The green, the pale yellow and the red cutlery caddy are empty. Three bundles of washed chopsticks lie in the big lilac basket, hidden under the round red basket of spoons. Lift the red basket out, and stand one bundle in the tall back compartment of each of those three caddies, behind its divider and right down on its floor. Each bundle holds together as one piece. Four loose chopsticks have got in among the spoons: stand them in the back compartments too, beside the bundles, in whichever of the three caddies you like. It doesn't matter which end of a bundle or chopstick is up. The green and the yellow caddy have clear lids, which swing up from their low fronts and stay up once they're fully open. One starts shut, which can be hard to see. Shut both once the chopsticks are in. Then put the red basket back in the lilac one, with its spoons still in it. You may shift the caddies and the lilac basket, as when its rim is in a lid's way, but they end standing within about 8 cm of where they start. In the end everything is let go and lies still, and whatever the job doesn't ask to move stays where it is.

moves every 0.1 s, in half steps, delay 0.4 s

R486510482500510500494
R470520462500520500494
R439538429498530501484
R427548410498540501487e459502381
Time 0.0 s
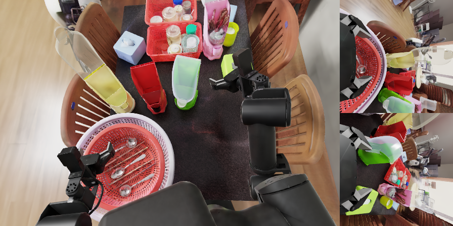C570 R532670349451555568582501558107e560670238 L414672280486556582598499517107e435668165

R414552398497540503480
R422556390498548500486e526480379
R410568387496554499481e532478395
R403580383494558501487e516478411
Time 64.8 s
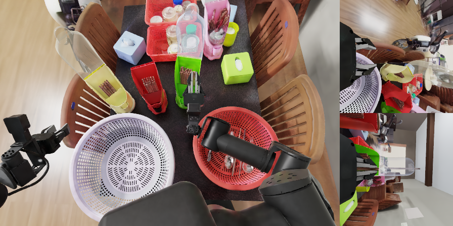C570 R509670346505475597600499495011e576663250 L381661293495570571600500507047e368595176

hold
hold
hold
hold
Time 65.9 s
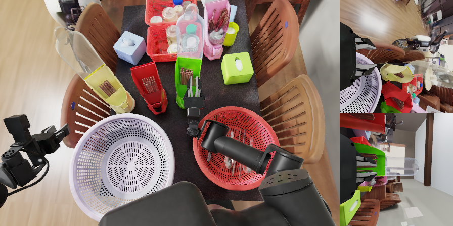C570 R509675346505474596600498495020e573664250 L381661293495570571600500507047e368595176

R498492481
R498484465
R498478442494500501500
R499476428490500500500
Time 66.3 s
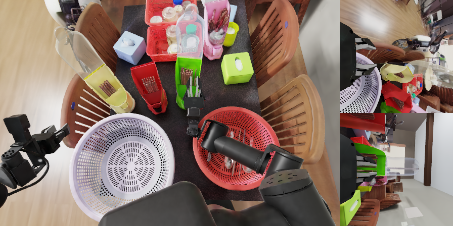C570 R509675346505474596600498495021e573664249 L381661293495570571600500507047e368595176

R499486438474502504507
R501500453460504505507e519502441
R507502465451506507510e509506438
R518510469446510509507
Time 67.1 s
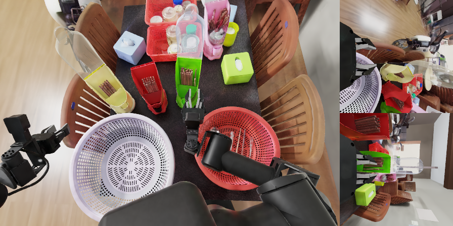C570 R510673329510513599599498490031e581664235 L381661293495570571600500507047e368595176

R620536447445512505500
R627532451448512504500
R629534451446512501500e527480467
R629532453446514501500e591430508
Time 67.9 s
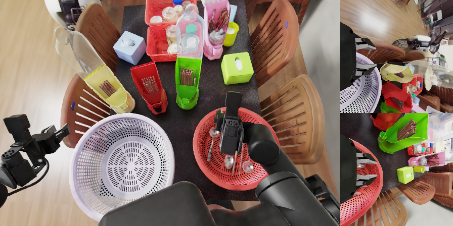C570 R545687308514583554598497479036e594654221 L381661293495570571600500507047e368595176

R532592485465508502500
R512600495469506501500e507482572
R502582499475502502500e507478574
R508560502482500500500
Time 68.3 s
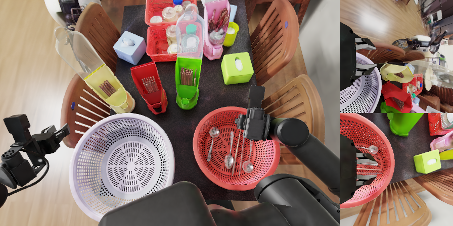C570 R563699301516596522597489477036e610639230 L381661293495570571600500507047e368595176

R502530500490502500500
R498508501e501494515
Re504490509
hold
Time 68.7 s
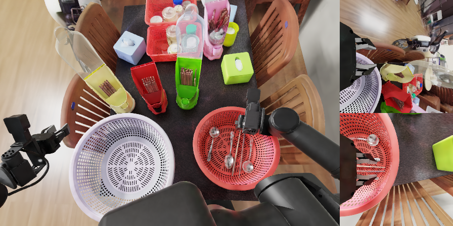C570 R565716300515599503596486477036e611636239 L381661293495570571600500507047e368595176

hold
hold
hold
hold
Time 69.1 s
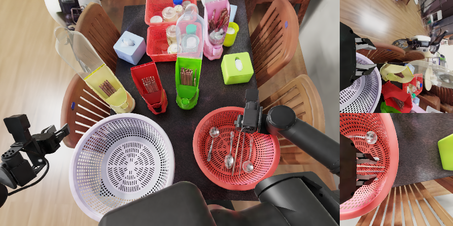C570 R565717300515599502596485476036e610637242 L381661293495570571600500507047e368595176

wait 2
R502516500
R504532501
R506548499500504500500
R506558499e493506511
R507552498e496500516
R511538499
R506526499
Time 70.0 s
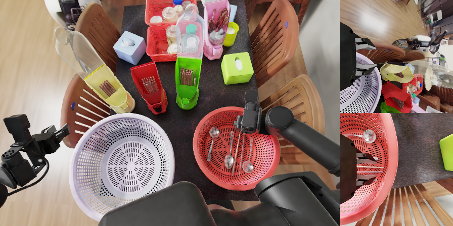C570 R565723301515599502596486475036e609638242 L381661293495570571600500507047e368595176

R504520499
R498512500500500500492
R494506501500500500492
R491502502500500500482
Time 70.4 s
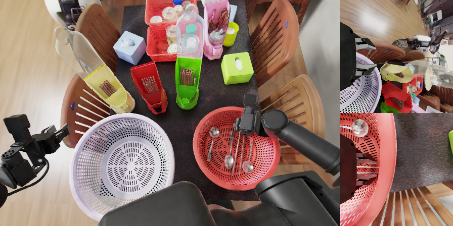C570 R566731300515599502596486474036e608639244 L381661293495570571600500507047e368595176

R492502500498500500486e499498512
R496504499498500500475e501496511
R502504499499500498481
R504502499500500498491
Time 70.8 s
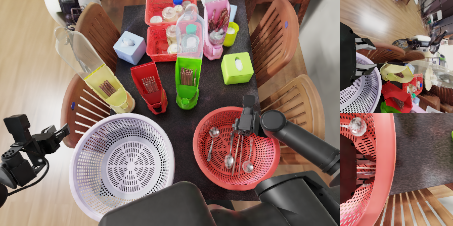C570 R565732301514599502596487474025e607640244 L381661293495570571600500507047e368595176

R504502499500502498491
R502502499500500500491
R503486497504500499491
R503470497507500498491
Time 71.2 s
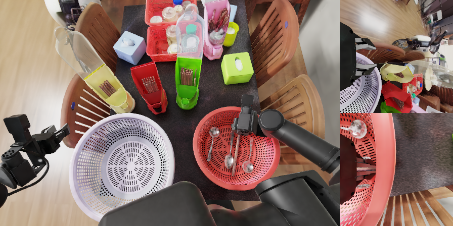C570 R564732301514599502596487474010e607640245 L381661293495570571600500507047e368595176

R500444498514500495491
R498424500520500495491
R489404501523498499491
R484392506522496503491e540422495
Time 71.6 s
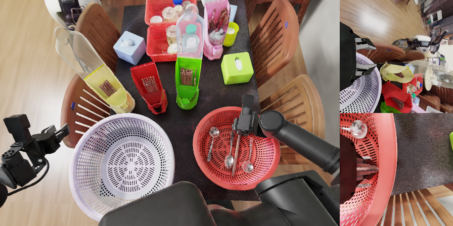C570 R564730301515599504596487474010e609637244 L381661293495570571600500507047e368595176

R479382511524496504491e534422496
R472378514526494504491
R461388517525490506491
R451396525525486506491
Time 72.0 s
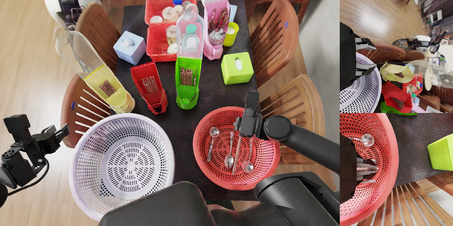C570 R562711302516597520595490472010e615629241 L381661293495570571600500507047e368595176

R432412533521480505491
R416422539520474503491e497446586
R402432546520468501491e478358655
R392442547518464500491
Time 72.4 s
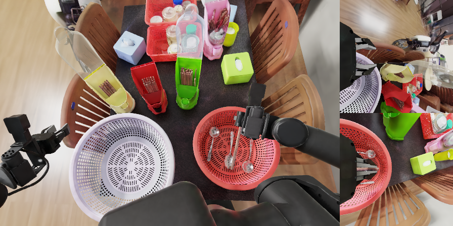C570 R555688306510592537597499477010e618617243 L381661293495570571600500507047e368595176

R392450544517462496491
R392452544518460494491
R386454544517462498491
R387450548516464500491
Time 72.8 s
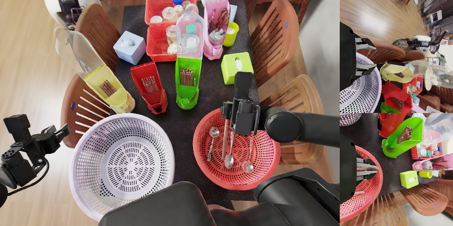C570 R535674316498586551600505497010e613600262 L381661293495570571600500507047e368595176

R410460538512472501491
R433468529510480500491
R466486512506490499491
R489494503
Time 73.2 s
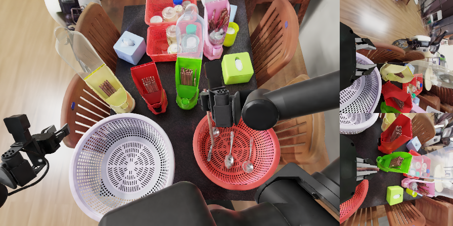C570 R513664326484579559597501524010e596577283 L381661293495570571600500507047e368595176

hold
hold
hold
R487488503509500504491
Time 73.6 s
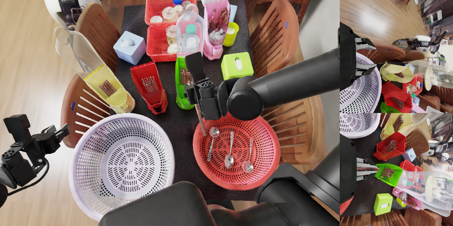C570 R504660329479576561595500533010e588573288 L381661293495570571600500507047e368595176

R475474508521500507491
R458460510533498510491
R447450516542498514491
R443448515543498517491
R445452513543498517491
R453456517544502515491
